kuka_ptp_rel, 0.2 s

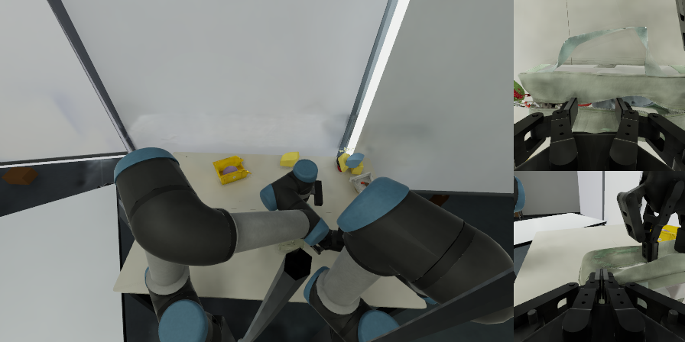R joints -226 -90 151 -92 -32 -153, 334 -101 151, 29 92 -27, 95 -30 0, 1. L joints -234 -78 116 -134 -82 39, 446 -75 166, 18 -1 -98, -98 4 -18, 45. Camera -106 52 979, 68 4 -73, 5 -100 0

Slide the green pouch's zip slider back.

R: GRIP(0.0)
L: PTP_REL {A1 -0.04, A2 1.22, A3 0.73, A4 -3.12, A5 1.87, A6 0.20}
